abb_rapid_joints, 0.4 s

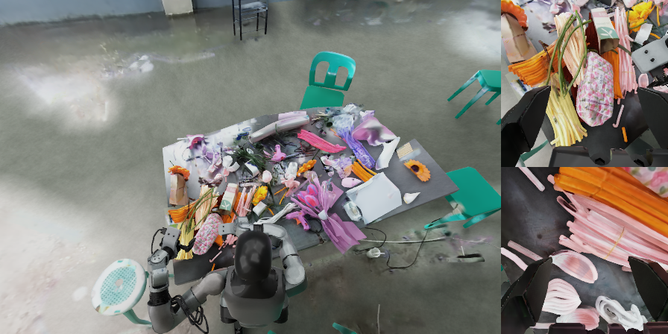R joints -92 1 65 13 16 82 54, 220 99 64, -3 20 -98, 100 9 -2, 71. L joints 60 57 108 -32 -83 64 -46, 152 288 256, 75 -27 -60, -32 -95 3, 82. Camera -109 14 1199, 54 3 -84, 6 -100 0
T_ROB_R: MoveAbsJ [-91.5,1.4,64.5,12.7,16.0,81.7,54.3], vmax, fine, tool0;
T_ROB_R: g_MoveTo 71.4;
T_ROB_L: MoveAbsJ [60.4,57.1,108.3,-32.1,-82.6,63.9,-45.8], vmax, fine, tool0;
T_ROB_L: g_MoveTo 81.7;

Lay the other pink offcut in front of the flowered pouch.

T_ROB_R: MoveAbsJ [-83.6,-6.6,53.1,12.5,14.1,82.1,48.4], vmax, fine, tool0;
T_ROB_R: g_MoveTo 72.0;
T_ROB_L: g_MoveTo 81.8;
